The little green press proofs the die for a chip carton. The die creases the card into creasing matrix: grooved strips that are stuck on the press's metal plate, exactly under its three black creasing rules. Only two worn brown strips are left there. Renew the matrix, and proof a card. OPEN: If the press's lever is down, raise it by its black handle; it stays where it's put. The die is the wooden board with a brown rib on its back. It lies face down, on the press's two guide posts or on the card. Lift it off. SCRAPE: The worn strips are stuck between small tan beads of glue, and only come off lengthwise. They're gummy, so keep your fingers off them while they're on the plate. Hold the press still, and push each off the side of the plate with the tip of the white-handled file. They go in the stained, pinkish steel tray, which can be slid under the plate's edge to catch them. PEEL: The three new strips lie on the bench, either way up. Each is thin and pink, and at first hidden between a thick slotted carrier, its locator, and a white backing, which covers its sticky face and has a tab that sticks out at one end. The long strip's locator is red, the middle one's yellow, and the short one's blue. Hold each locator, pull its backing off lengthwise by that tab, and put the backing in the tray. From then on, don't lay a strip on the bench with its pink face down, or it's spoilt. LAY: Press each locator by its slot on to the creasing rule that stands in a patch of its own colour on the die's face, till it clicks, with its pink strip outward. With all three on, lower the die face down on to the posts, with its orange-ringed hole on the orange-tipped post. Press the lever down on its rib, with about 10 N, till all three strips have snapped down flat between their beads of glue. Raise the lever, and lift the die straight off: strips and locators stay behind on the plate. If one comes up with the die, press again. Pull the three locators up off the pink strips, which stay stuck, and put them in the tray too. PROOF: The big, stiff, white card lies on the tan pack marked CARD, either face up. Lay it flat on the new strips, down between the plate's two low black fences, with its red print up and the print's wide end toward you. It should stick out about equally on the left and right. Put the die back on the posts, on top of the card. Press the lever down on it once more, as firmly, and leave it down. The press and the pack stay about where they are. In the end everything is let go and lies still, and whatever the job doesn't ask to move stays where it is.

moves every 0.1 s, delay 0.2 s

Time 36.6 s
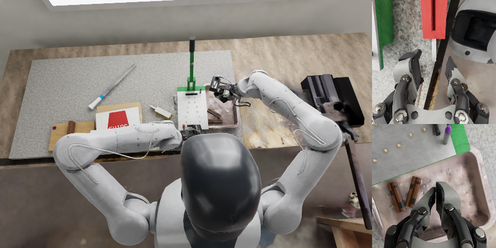C570 R539734373441579517527500596000e612657298 L500747312525596508527501404036e419646284

L501507500500499501464
L499502500500499501464
L499500500499500500478
L499500500499500500494
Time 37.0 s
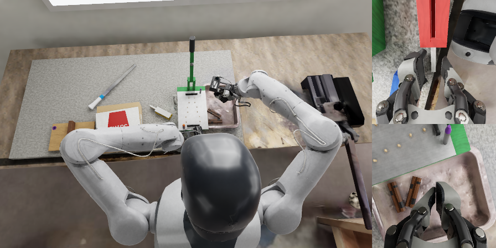C570 R539734373441579517527500596000e612657298 L501752312525597508528501404014e422648287

L499500500500500500494
L499500500500500500494
hold
L499489500
L499478500
L502467504497496496494
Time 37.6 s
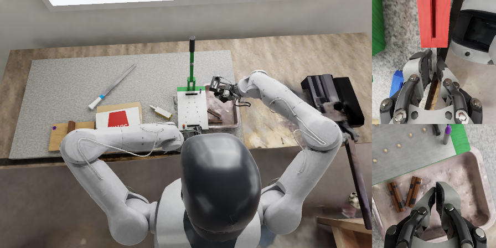C570 R539734373441579517527500596000e612657298 L501751312525597507528500404006e421648287

L503464505492491491494
L504465511487485485494
L505468512483482482494
L505469513480479480494
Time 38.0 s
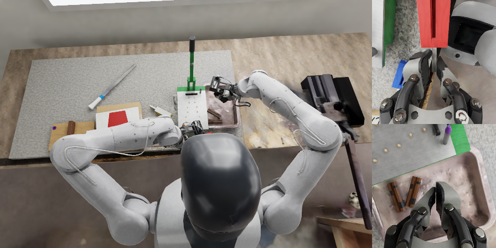C570 R539734373441579517527500596000e612657298 L502739312533594500536487407006e416647282

L505469513479478479494
R497494495494504505540 L504470514479478478494
R494489491488508510540 L505471513479479478494
R491481486482513515540 L505474513478479478494
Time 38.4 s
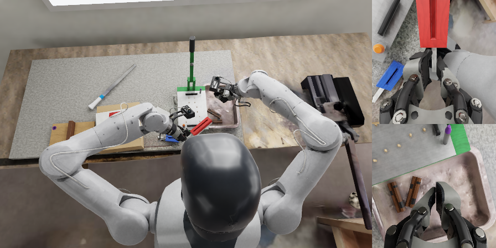C570 R538734372440579516529502596005e613657298 L505726316562578488551449431006e407654277

R488476482476517520526 L505475513478478478494
R487474479474518522514e521510489 L504478513478478479494
R488476478473519522505e525513487 L504479511478479479494
R487478476472519523500 L504481510478479478494
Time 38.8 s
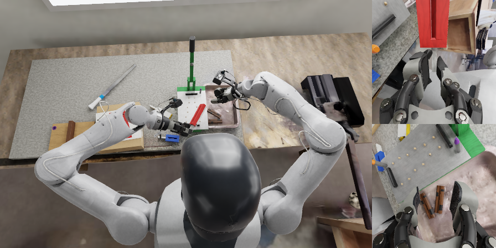C570 R534726366425566509543539582052e617659296 L507715321587549492544416469006e400662272

R487480476472518523500 L504482510478479478494
R486481476473518523500 L504485508481482481494
R486482476473518523500 L504487506484485484494
R487483475473518523500 L503491504489490489494
